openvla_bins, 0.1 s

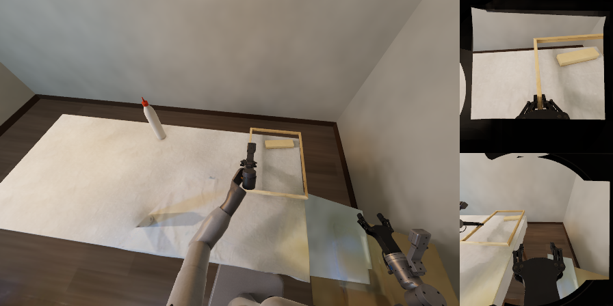R 545 247 703, -1 -67 75, 100 2 3, 72. L 106 42 1023, 11 -29 95, 99 10 -8, 12. Camera 942, -1 -55 -84

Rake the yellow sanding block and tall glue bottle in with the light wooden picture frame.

128 128 128 128 128 128 255 129 126 129 128 128 128 0
